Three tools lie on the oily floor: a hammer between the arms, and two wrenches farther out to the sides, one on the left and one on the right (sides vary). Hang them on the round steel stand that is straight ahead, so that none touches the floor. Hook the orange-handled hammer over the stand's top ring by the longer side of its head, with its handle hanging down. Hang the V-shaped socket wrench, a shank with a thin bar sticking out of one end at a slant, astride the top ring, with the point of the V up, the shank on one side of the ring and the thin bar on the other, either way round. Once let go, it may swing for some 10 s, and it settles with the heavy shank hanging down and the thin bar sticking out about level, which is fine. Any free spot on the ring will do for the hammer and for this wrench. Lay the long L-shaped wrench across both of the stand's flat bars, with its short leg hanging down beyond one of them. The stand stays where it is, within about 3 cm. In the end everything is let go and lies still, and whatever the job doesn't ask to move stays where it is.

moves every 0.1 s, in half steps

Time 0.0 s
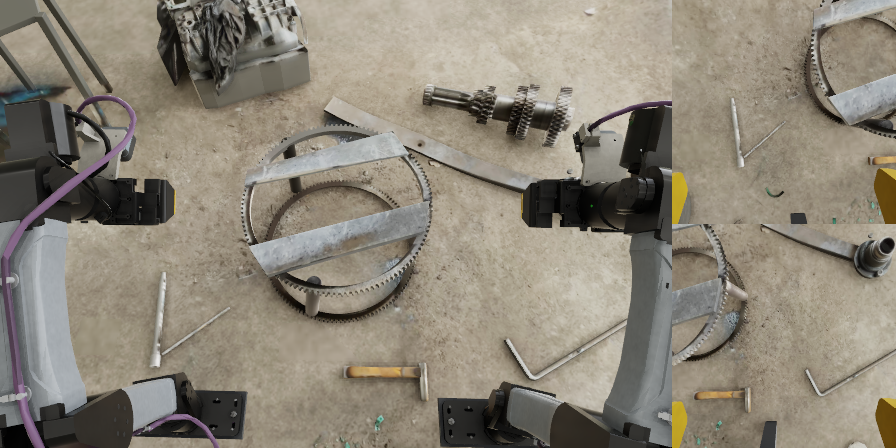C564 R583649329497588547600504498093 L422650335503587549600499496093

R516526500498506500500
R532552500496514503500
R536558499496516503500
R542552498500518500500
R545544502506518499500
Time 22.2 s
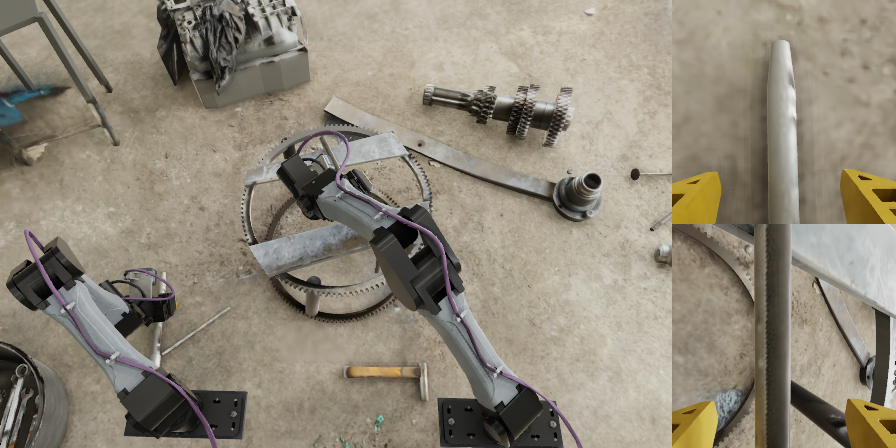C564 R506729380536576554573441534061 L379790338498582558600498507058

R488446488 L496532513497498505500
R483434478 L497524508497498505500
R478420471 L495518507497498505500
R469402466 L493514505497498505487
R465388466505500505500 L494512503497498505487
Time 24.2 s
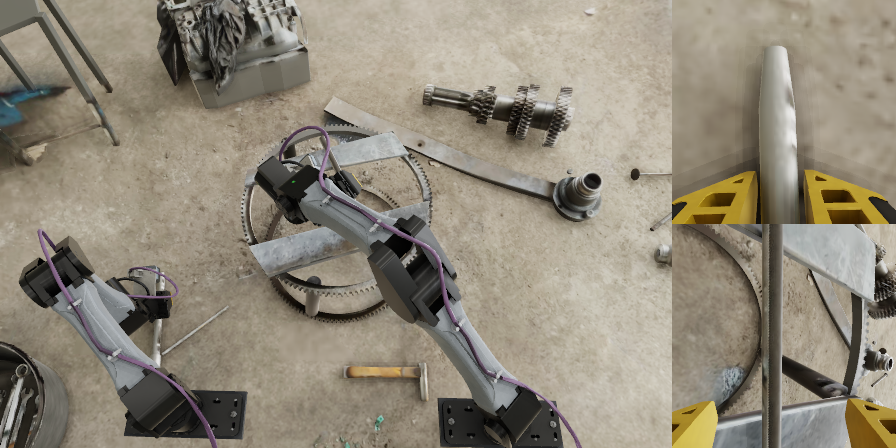C564 R500716371538576552573440534061 L379795341497581558600498508019

R493432493507500507500 L499510492494500503481
R493432495507500507500 L499510492494500503481
R493432495505498505500 L499510492494500503490
R493434493505498505500 L499510492494500503490
R493434493505498505500 L499510492494500503490
R493434495505498505500 L499510492494500503490
R491432495505498505500 L499508492494500503490
R493432495505498505500 L499510492494500503490
R493434495505498505500 L499510492494500503490
R493436493505498505500 L499508492494500503490
R493436493505498505500 L499508492494500503490
R493436493505498505500 L499510492494500503490
R493436493505498505500 L499510492494500503490
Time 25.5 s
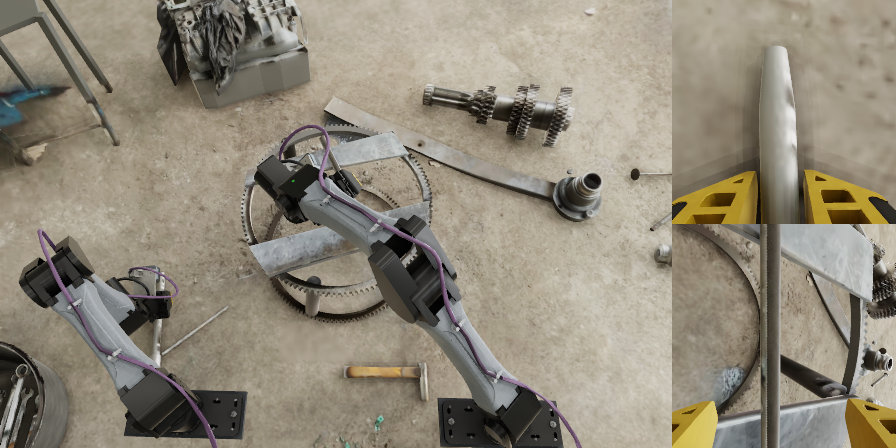C564 R500715371538576552573440534061 L379795341497581558600498508019

R493436493505498505500 L499508492494500503490
R493440495505498505500 L499508492494500503490
R494454497505500505500 L499510492494500503490
R498478498 L499510492494500503490
R502500498 L499510492494500503490
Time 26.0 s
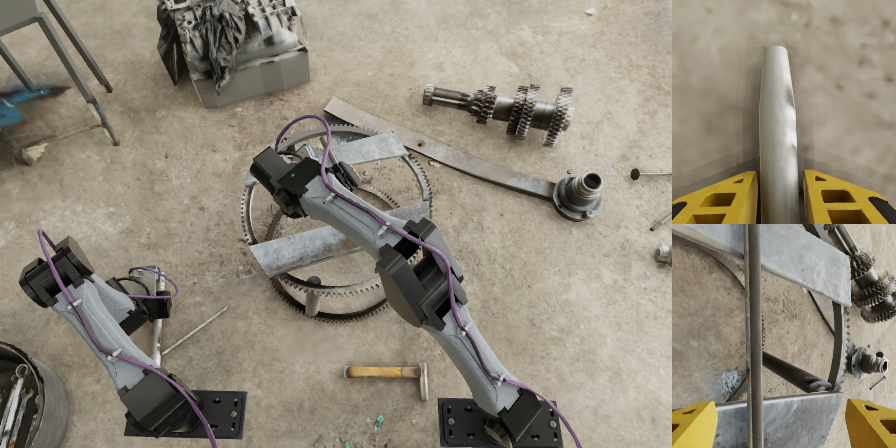C564 R499707371535576555574442533061 L379795341497581558600498508019

R504508497 L499508492494500503490
R502508500 L499508492494500503490
R502508500 L499510492494500503490
R502508500 L499510492494500503490
R500508500 L499508492494500503490
R500508500 L499508492494500503490
R502508500 L499510492494500503490
R502506469500502498500 L498492498496500503490
R504506439497504496500 L497476505500500500490
R504506429497506496500 L495468507
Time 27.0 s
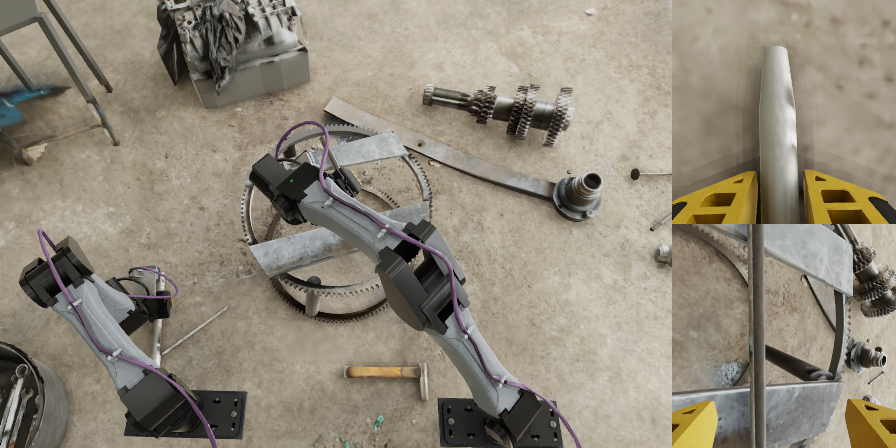C564 R499707366536576554573441534061 L379795341497581558600498508019

R507500422500502498500 L497446510499498496490
R517502419502500498500 L495424519497496494490
R528504413502498498500 L492402527497496492490
R515502447506500503500 L485412534
R513508452507494507500 L489412534495496495490
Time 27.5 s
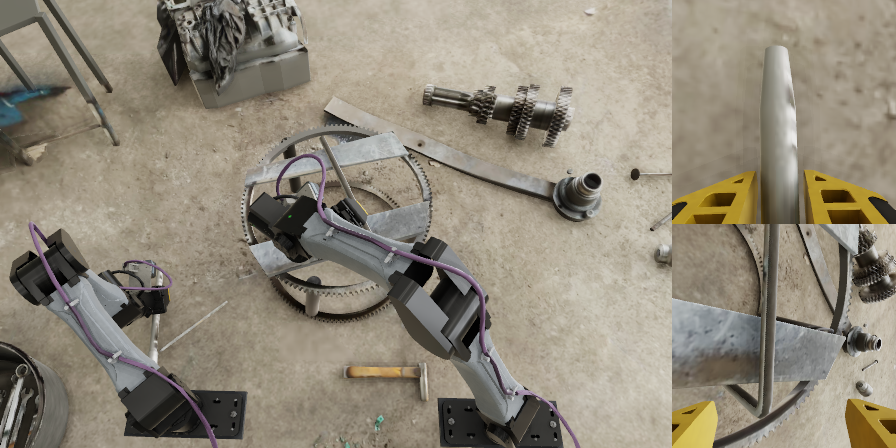C564 R502705349536576554571440537061 L379787342500583555599494509019

R521516449507488509500 L505416520486492488490
R533524431505482507500 L519414509477490479490
R514516454505484509500 L517428506482492484490
R509520462506476513500 L518428500477490483490
R515532462504470516500 L523428495473488480490
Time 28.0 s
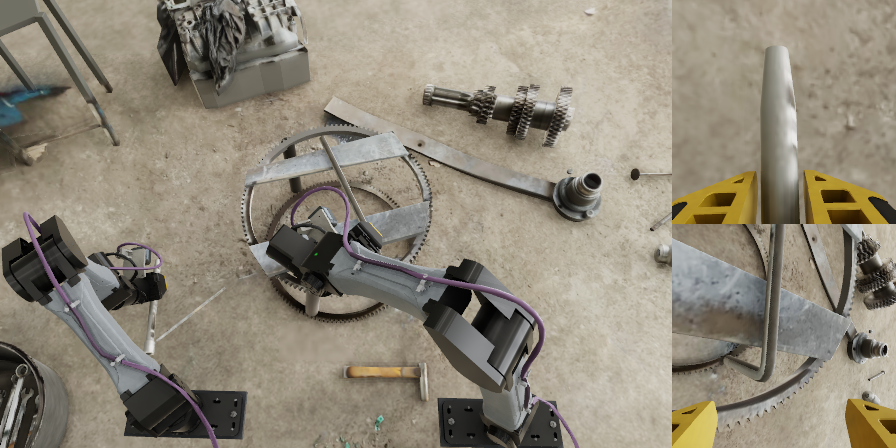C564 R509706337528575559570441541061 L382778345506588547598486514019

R528542452499468510500 L525424494471488478490
R522542453500462514500 L528410500469486478490
R512546456500456518500 L528402500466484476490
R509544462500460516500 L527410494469486480490
R505548465498458516500 L535406487464484477490
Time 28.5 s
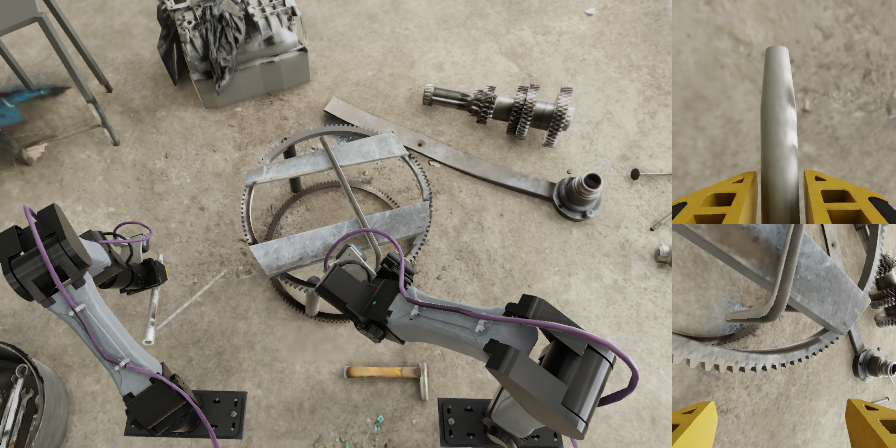C564 R521712325514576563562444555061 L386767346515593534594476523019

R501550465499454518500 L543404478460482475490
R504548467496460515500 L541412476462484477490
R504552467492458513500 L546402480462484477490
R498556470490456516500 L550398479460482475490
R502554471490462514500 L545404478463484479490
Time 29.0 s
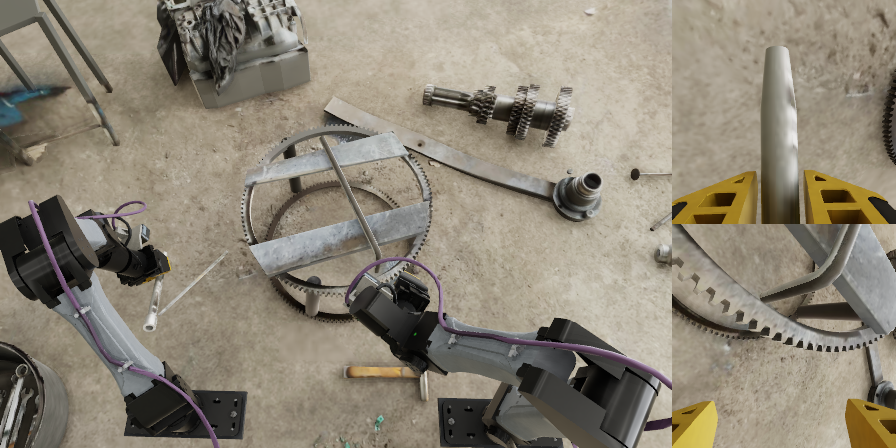C564 R528722316497580560550449570061 L392758347525595518589470535019

R499560464480462513500 L554398478458482476490
R489562463474460516500 L563394475454478474490
R486550472478468515500 L553406474460482477490
R485558464471468512500 L565410473456480476490
R480564458463470511500 L576412469450478473490
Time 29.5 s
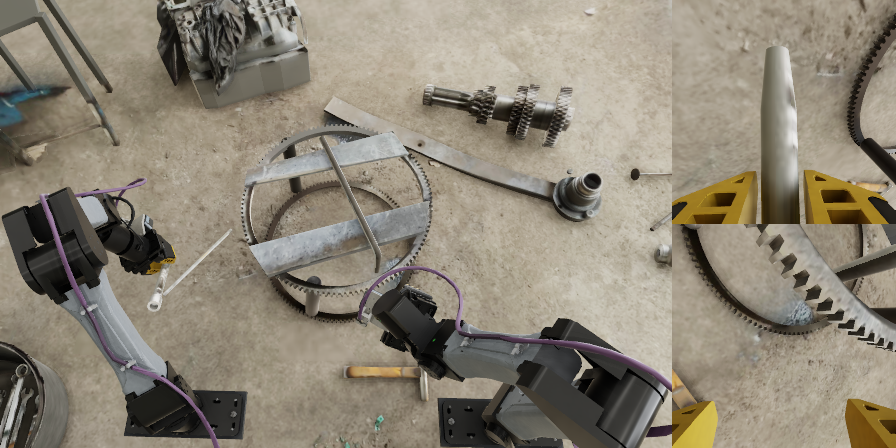C564 R529730312485586548540461583061 L398749349531595504583470548019

R481580450453472509500 L591414469442476472490
R482586444444472506500 L602424466437476470490
R472586441444472504500 L610442450429474467490
R460580445446472503500 L612454434423472468490
R463584436451470499500 L607454429421470471490
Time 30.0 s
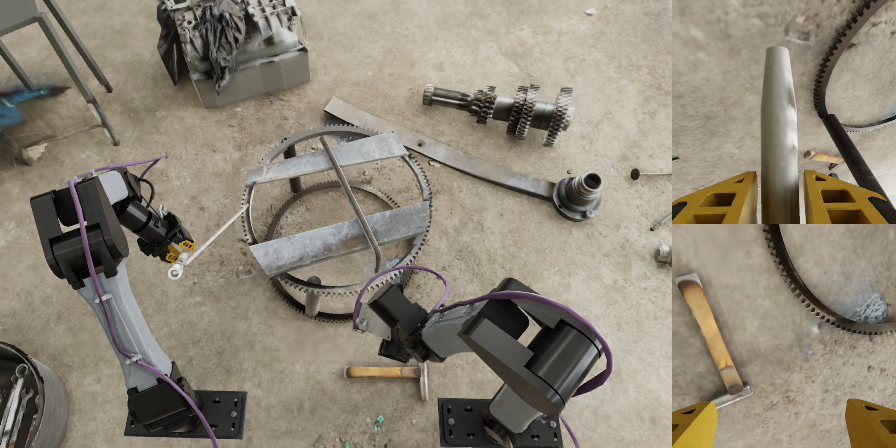C564 R527744306483597520529486595061 L411745352540591486574477563019

R472588427454470492500 L602444431424470474490
R483570434465474493500 L579440441436474479490
R486566439471476492500 L577440445434474479490
R488564445477476491500 L582444448431472479490
R492572445478476489500 L589464459431472481490
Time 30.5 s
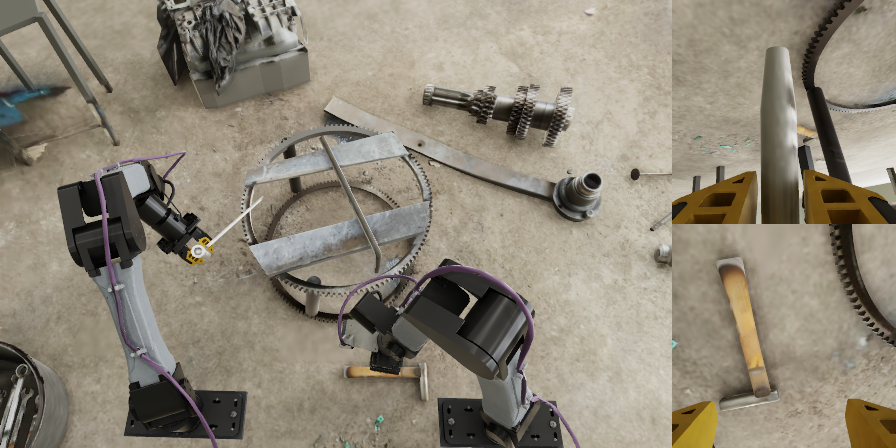C564 R522756299490599504516498599061 L422746351547583471564490576019

R499568448481478491500 L592478465433474483490
R502550459485484494500 L576472465441480484490
R502544469488488498500 L558470468449482485490
R500542474490488499500 L544466470458484486490
R504546471490490497500 L539464472462488487490
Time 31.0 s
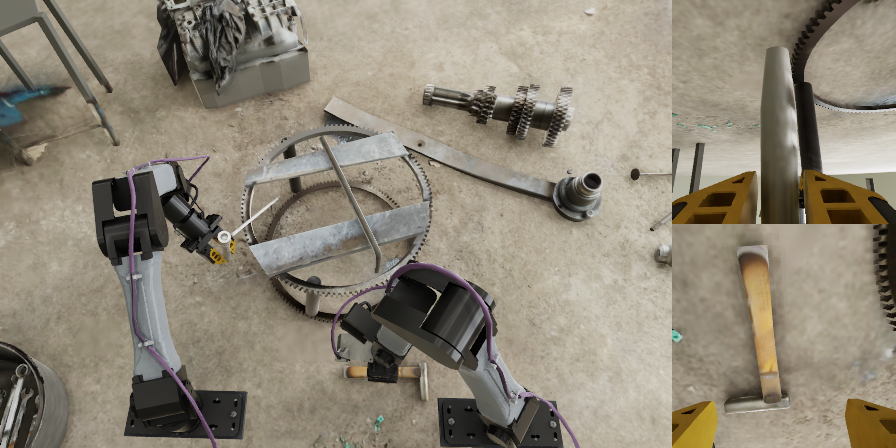C564 R521762296495600500509501600061 L431754353551577463558500581019

R506542471490490497500 L536464469464490487490
R508540473490490497500 L536462467466492487490
R509538477490492499500 L535458465466494487490
R509538477490492499500 L534458465468494486490
R511538474492494499500 L532456467468494486490
